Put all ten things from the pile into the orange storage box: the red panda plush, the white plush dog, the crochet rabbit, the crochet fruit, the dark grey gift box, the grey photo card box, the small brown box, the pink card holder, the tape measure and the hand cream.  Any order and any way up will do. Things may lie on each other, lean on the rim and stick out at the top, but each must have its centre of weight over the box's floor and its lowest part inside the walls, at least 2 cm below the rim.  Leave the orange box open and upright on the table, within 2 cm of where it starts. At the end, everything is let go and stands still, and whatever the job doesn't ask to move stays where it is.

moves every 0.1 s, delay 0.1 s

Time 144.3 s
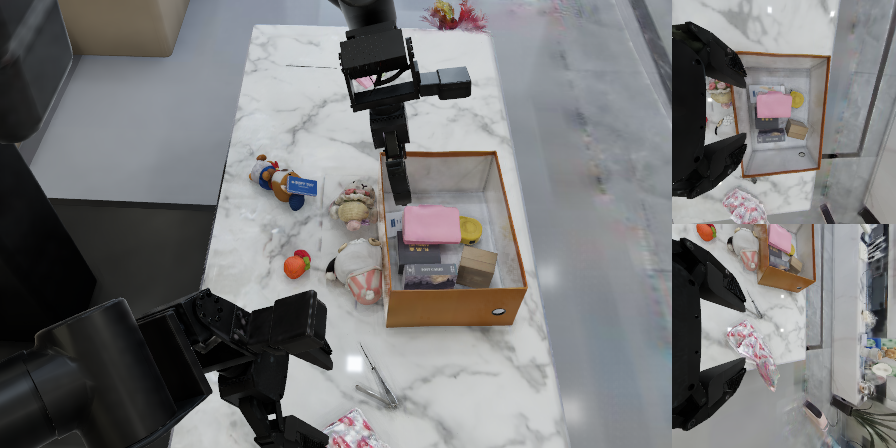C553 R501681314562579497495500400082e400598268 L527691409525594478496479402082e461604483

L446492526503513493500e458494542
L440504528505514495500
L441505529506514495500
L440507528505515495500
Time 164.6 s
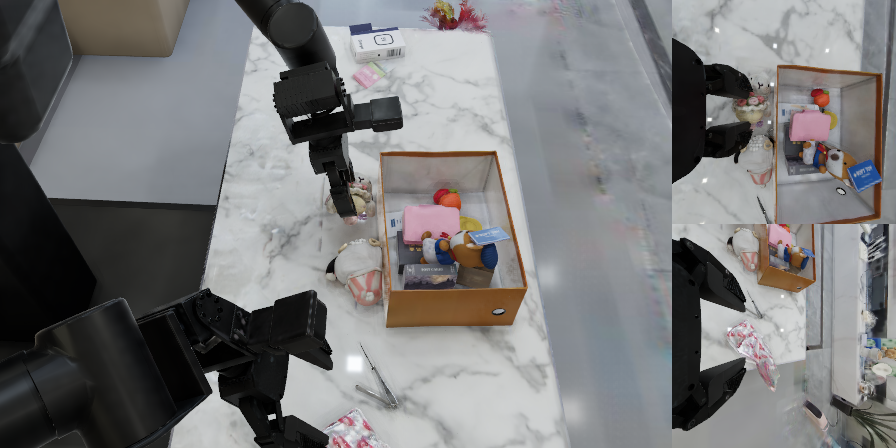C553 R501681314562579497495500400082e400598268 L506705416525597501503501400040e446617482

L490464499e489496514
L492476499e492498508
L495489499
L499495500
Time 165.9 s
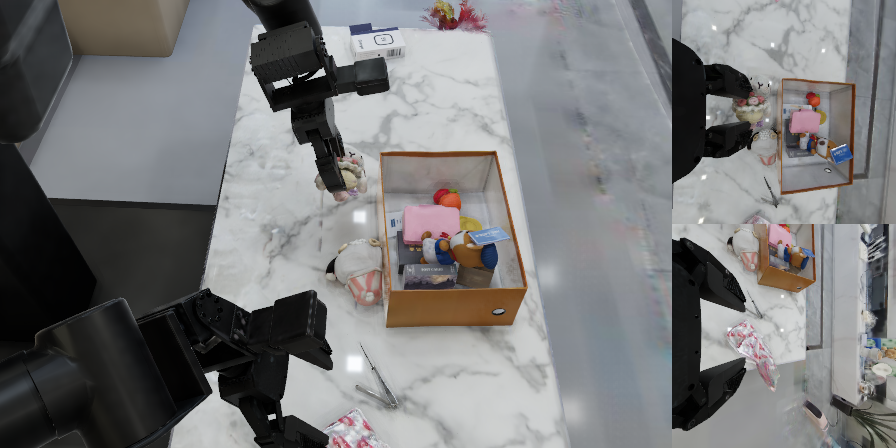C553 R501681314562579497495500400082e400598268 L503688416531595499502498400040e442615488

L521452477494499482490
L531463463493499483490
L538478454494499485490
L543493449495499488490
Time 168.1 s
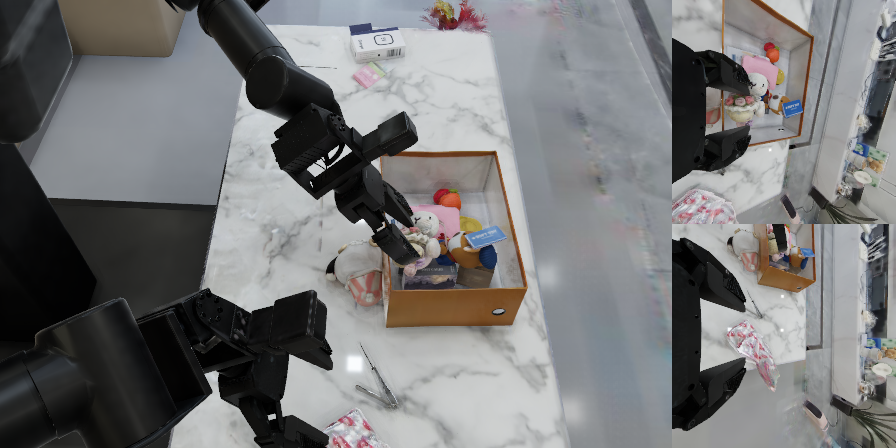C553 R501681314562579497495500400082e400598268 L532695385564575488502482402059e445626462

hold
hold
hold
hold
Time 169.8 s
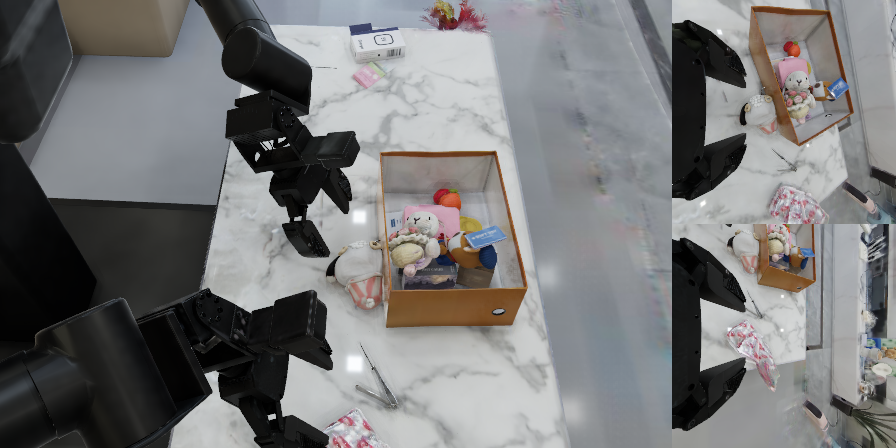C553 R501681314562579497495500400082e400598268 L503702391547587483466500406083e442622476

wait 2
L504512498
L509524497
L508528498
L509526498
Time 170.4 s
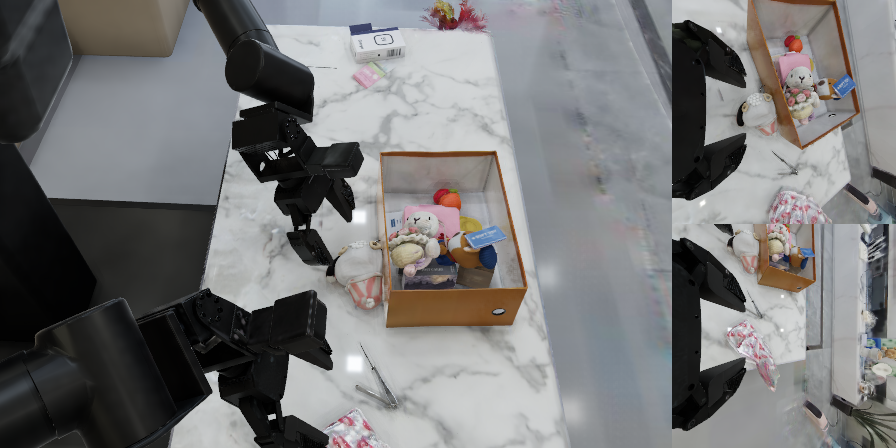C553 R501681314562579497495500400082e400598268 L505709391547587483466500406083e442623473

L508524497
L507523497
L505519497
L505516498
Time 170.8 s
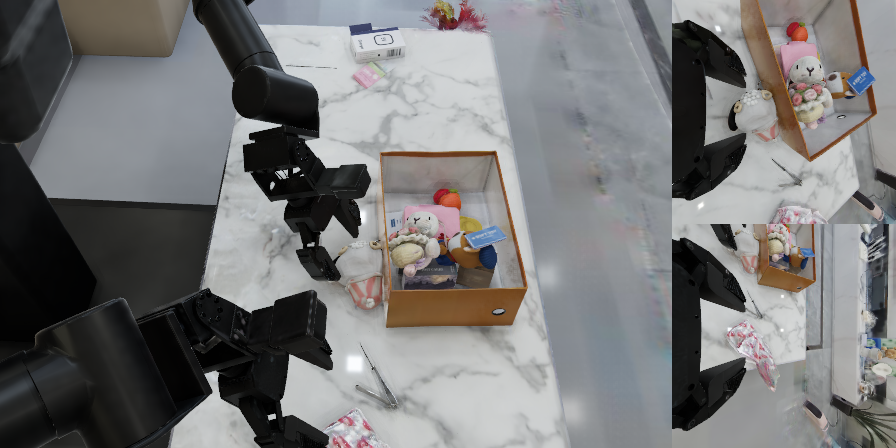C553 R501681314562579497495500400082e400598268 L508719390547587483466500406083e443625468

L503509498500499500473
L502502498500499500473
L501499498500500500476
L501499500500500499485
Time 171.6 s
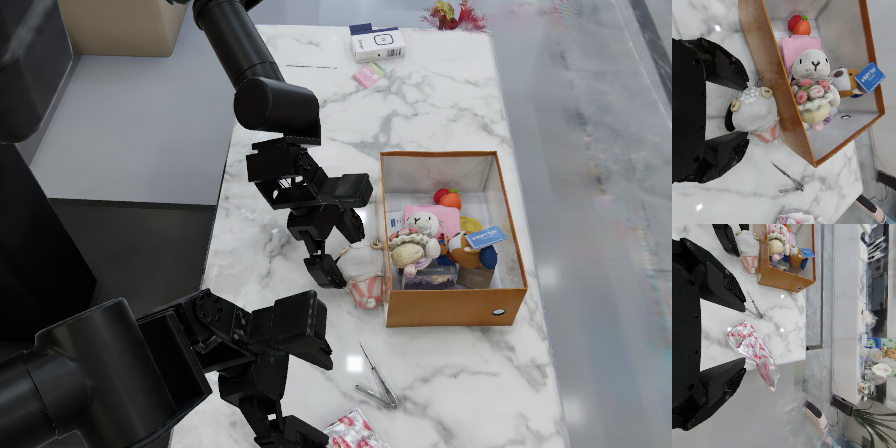C553 R501681314562579497495500400082e400598268 L508721390547587483466500406071e443625467

L492460499e491498515
L489455499e489499515
L491464499
L495474499
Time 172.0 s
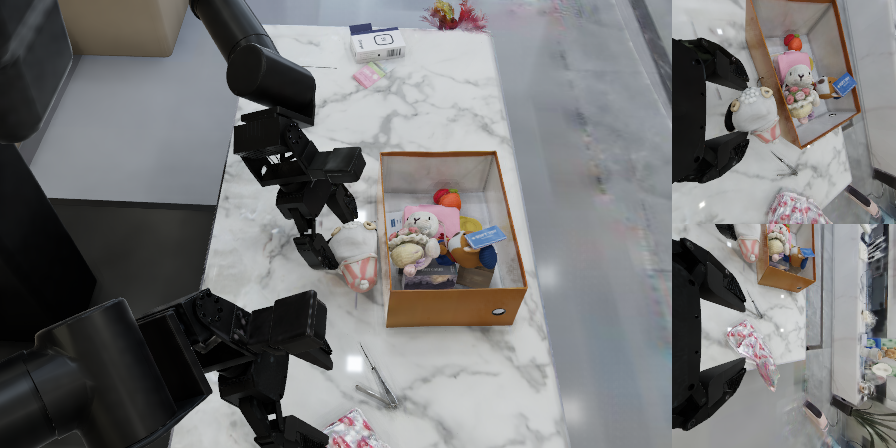C553 R501681314562579497495500400082e400598268 L505706390547587483466500406071e441625472

L497488500
L498496499
hold
hold
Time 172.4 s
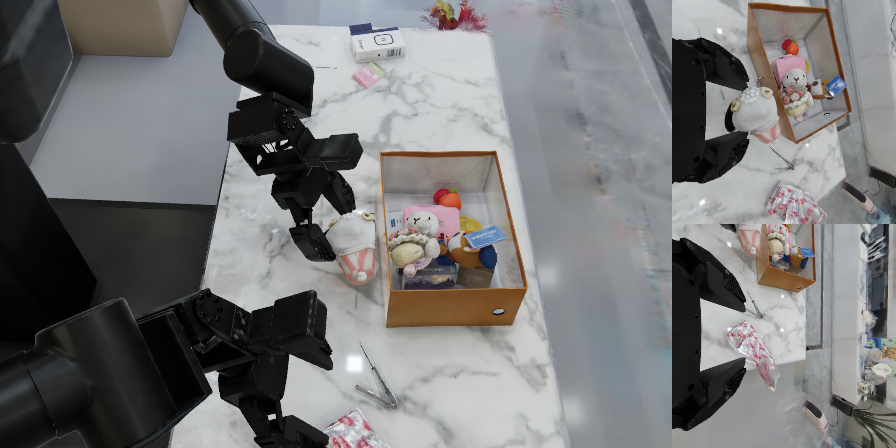C553 R501681314562579497495500400082e400598268 L504702390547587483466500406071e441624474

hold
hold
L500485500499496501490
L500471500498493502490
L510457503494487503490
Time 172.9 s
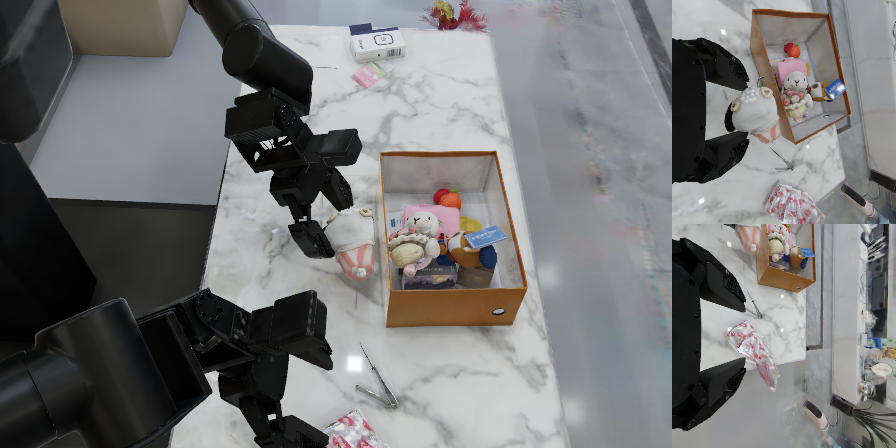C553 R501681314562579497495500400082e400598268 L504698390546587485470499405071e440624474

L517451508492481505490
L535464518491476506490
L547479524491474507490e505502490
L555492531492474508490e510501487
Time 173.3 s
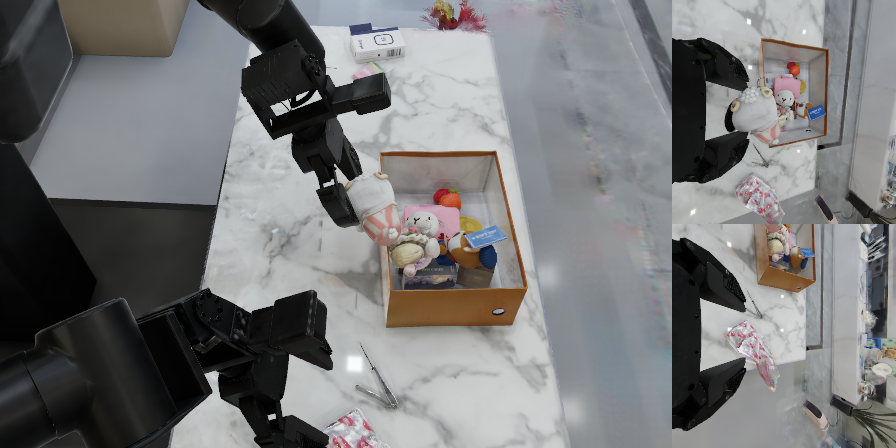C553 R501681314562579497495500400082e400598268 L512683395543590488498488401071e441624473

L557495531491474507490
L558501533492473508490
L556505531492474509490
L541525521495482510490
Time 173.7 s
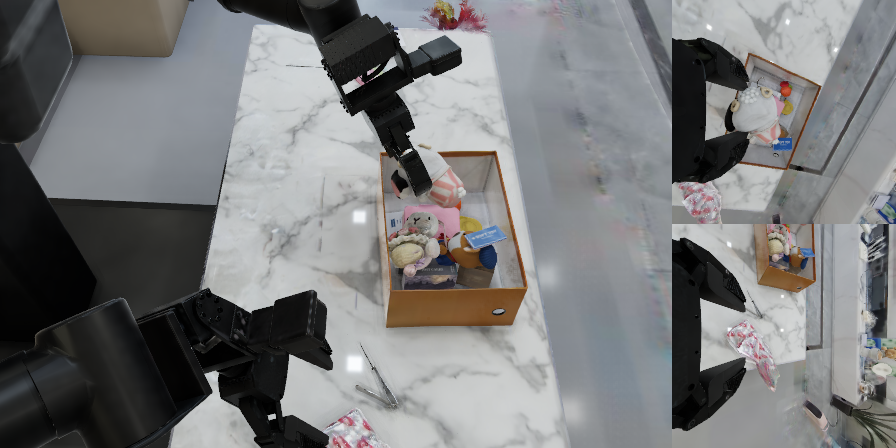C553 R501681314562579497495500400082e400598268 L534683408535593492536479409071e447623467

L527544513498488510490
L510547504500495508490
L503538501501499505490
L502526499
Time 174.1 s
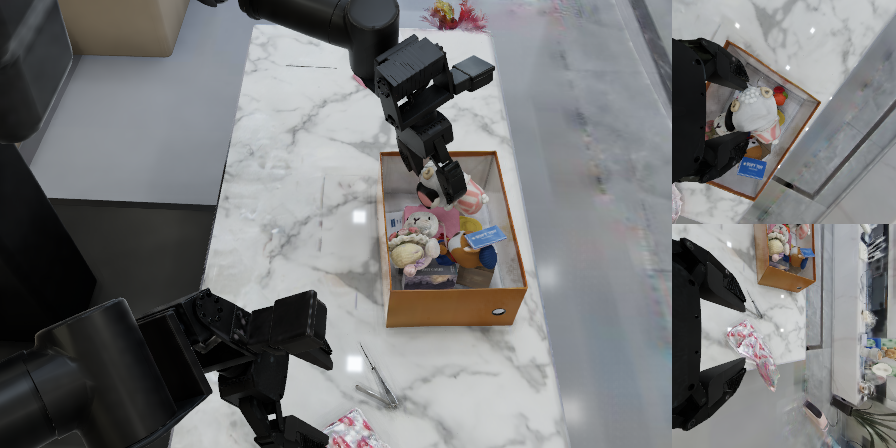C553 R501681314562579497495500400082e400598268 L543699413525597494551481416071e456620460

L501519499
L501509498500500500514
L501503499500500500513
L501500498500500499510
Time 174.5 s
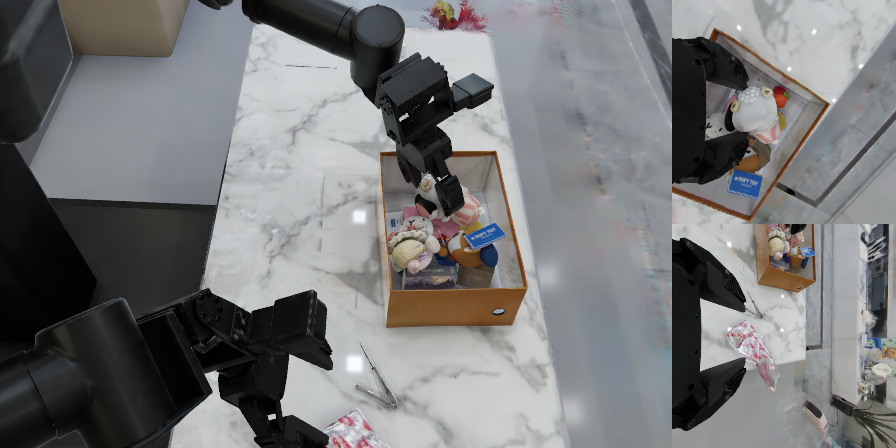C553 R501681314562579497495500400082e400598268 L543706413523597494551483416074e458620457

L502499499500500499506
L501500499
hold
hold
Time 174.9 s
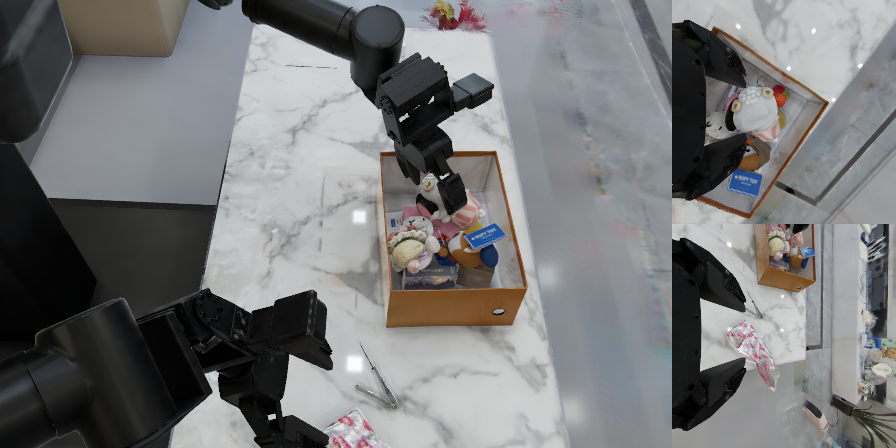C553 R501681314562579497495500400082e400598268 L543706413524597494551482416083e457620458

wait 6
L495487499500500499500
L489473499500500497500
L480459499500503493500
L473452499501506491500
L466455497505513488500
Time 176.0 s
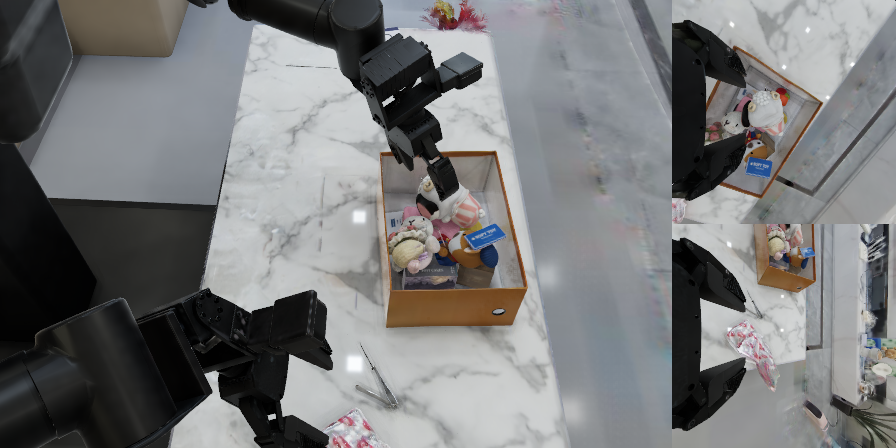C553 R501681314562579497495500400082e400598268 L538693413530595495548480414083e450623464

L463460495509518485500
L461472495512521485500
L463479494513521486500
L468485495513520487500
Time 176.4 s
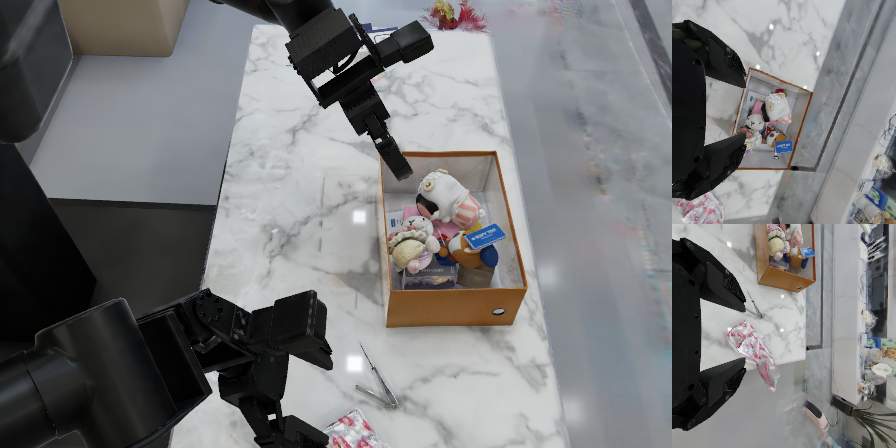C553 R501681314562579497495500400082e400598268 L525678411548587497521485403083e439623476

L472488495512519488500
L479492496509514492500
L485495497506509495500
L493497499503504497500
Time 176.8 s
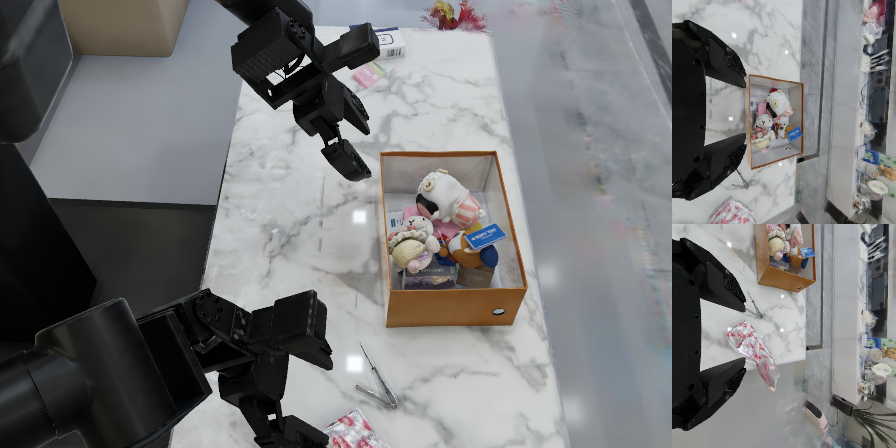C553 R501681314562579497495500400082e400598268 L516673410560580498498498400083e434621483

L496500500
hold
hold
hold
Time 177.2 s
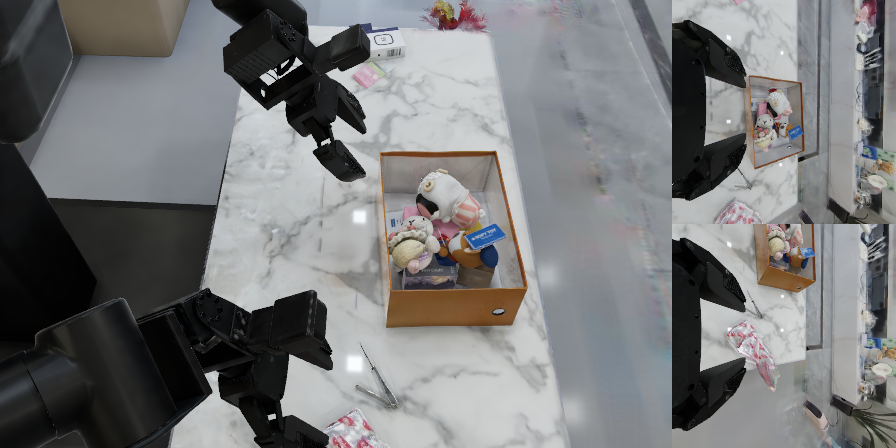C553 R501681314562579497495500400082e400598268 L514673410562579498496500400083e433621484

hold
hold
hold
hold
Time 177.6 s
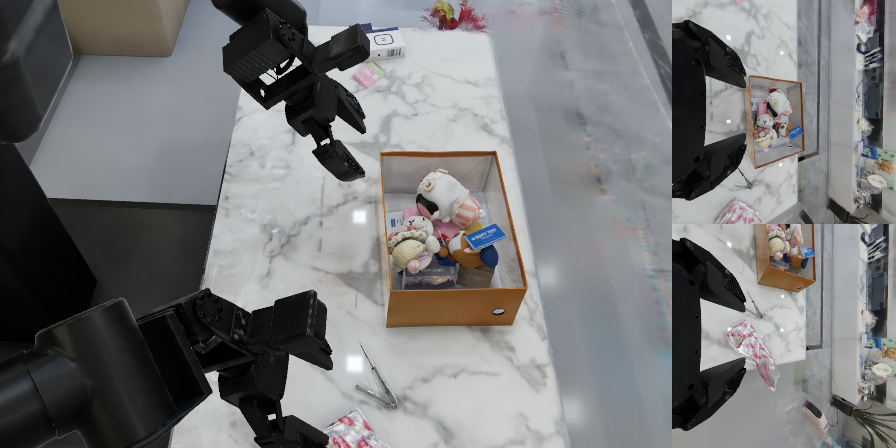C553 R501681314562579497495500400082e400598268 L514673410562579498496500400083e433621484

hold
hold
hold
hold
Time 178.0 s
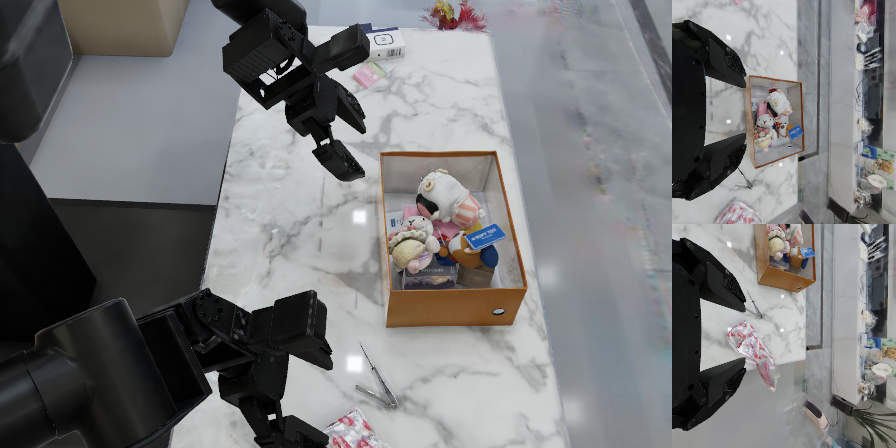C553 R501681314562579497495500400082e400598268 L514673410562579498496500400083e433621484

hold
hold
hold
hold
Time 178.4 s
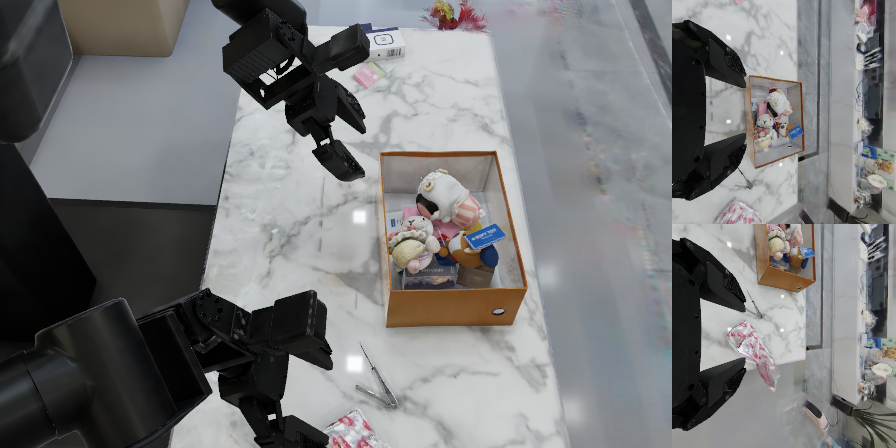C553 R501681314562579497495500400082e400598268 L514673410562579498496500400083e433621484

done
